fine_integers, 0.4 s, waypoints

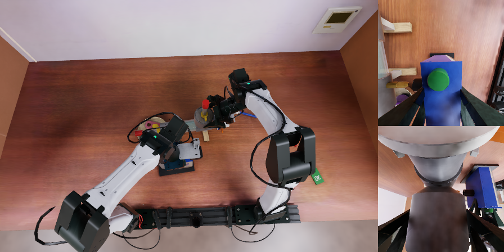R 355 -50 144, -8 76 -64, -99 -11 -1, 74. L 207 50 114, 1 -26 -97, -99 -11 2, 42. Camera 37 15 903, 35 0 -94, -4 -100 -1
35504,-5019,14412,-18119,16067,8313,7398,20680,5027,11414,21963,-19590,2712,4202

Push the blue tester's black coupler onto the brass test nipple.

35271,-5810,11612,-18551,17008,8262,6342,20680,5027,11614,21920,-19736,2939,3008
